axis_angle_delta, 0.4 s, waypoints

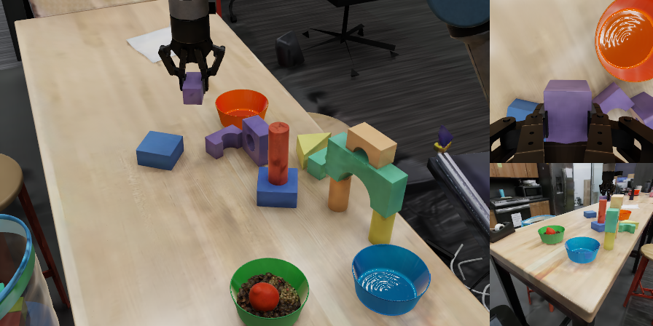R 642 -322 133, 0 0 -100, -97 23 0, 30. Camera 740 744 729, -15 -79 -60, -98 19 0

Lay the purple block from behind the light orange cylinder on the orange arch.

position: -5.4 11.1 7.4; rotation: -0.02 -0.02 1.00 11.2; gripper: 0.0
